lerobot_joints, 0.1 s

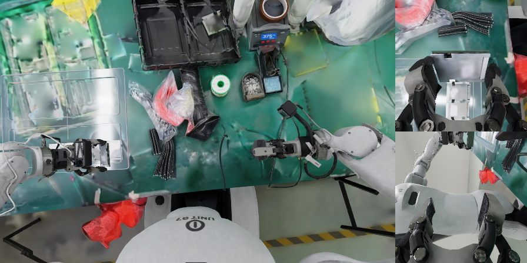R joints 33 -13 -64 -111 69 -34 55, 253 -153 267, -9 99 -14, 2 -14 -99, 74. L joints 27 5 5 -109 72 -45 27, 236 301 156, 5 -74 -67, -100 -6 0, 73. Camera 287 -13 977, 3 2 -100, -1 -100 -2
{"right_j1.pos": 33.1, "right_j2.pos": -12.7, "right_j3.pos": -64.5, "right_j4.pos": -110.6, "right_j5.pos": 69.0, "right_j6.pos": -33.7, "right_j7.pos": 55.4, "right_grip.pos": 62, "left_j1.pos": 27.5, "left_j2.pos": 4.8, "left_j3.pos": 5.2, "left_j4.pos": -108.6, "left_j5.pos": 71.9, "left_j6.pos": -44.7, "left_j7.pos": 26.5, "left_grip.pos": 61}

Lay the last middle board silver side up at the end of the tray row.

{"right_j1.pos": 33.1, "right_j2.pos": -12.7, "right_j3.pos": -64.5, "right_j4.pos": -110.6, "right_j5.pos": 69.0, "right_j6.pos": -33.7, "right_j7.pos": 55.3, "right_grip.pos": 62, "left_j1.pos": 27.2, "left_j2.pos": 6.3, "left_j3.pos": 4.5, "left_j4.pos": -106.8, "left_j5.pos": 74.7, "left_j6.pos": -46.6, "left_j7.pos": 24.6, "left_grip.pos": 27}
